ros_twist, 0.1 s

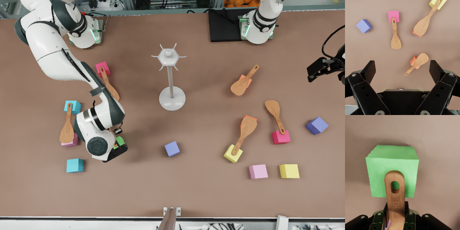R 612 -303 56, -33 -19 -92, 50 -87 0, 27. L 546 497 493, 0 3 -100, 1 -100 -3, 88. Camera 849 48 1079, -31 -3 -95, 0 100 -3

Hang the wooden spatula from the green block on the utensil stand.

right_twist: {linear: {x: 0.000, y: 0.000, z: 0.000}, angular: {x: 0.00, y: 0.00, z: 0.00}}
right_gripper: {position: 0.000}
left_twist: {linear: {x: 0.000, y: 0.000, z: 0.000}, angular: {x: 0.00, y: 0.00, z: 0.00}}
left_gripper: {position: 0.088}
